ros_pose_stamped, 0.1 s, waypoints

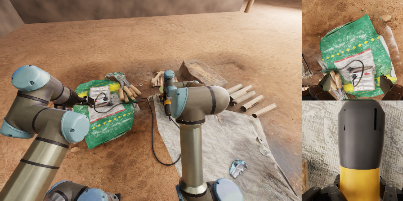R 695 -139 27, -1 0 -100, -1 100 0, 62. L 376 346 418, 46 2 -89, 0 100 3, 87. Camera -84 19 906, 69 -2 -73, -6 -100 -4
right_pose: {position: {x: 0.6947, y: -0.1394, z: 0.0268}, orientation: {x: 0.004, y: -1.000, z: -0.001, w: 0.003}}
right_gripper: {position: 0.0623}
left_pose: {position: {x: 0.3759, y: 0.3458, z: 0.4181}, orientation: {x: 0.003, y: 0.972, z: 0.013, w: 0.236}}
left_gripper: {position: 0.0874}

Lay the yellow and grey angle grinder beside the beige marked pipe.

right_pose: {position: {x: 0.6946, y: -0.1395, z: 0.0262}, orientation: {x: 0.001, y: -1.000, z: -0.001, w: -0.001}}
right_gripper: {position: 0.0871}
left_gripper: {position: 0.0875}
